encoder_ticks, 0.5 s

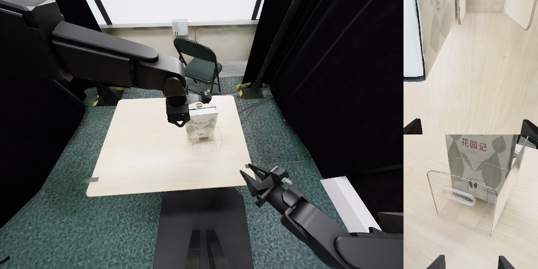R joints -4 57 90 -138 -17 -54 8, 303 -129 223, 76 51 -41, 56 -83 -1, 35. L joints 90 -31 -112 108 81 -1 -72, 482 101 263, 2 5 -100, -99 -16 -2, 65. Torso joints 80. Base. Camera 216 25 621, 48 -1 -88, 0 -100 1
2002,2696,3074,478,1853,1430,2141,35,3072,1700,774,3280,2970,2035,1232,65,80,0,0,2048

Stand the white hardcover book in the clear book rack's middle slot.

2002,2696,3074,478,1853,1430,2141,35,3072,1700,774,3285,2970,2037,1232,66,80,0,0,2048
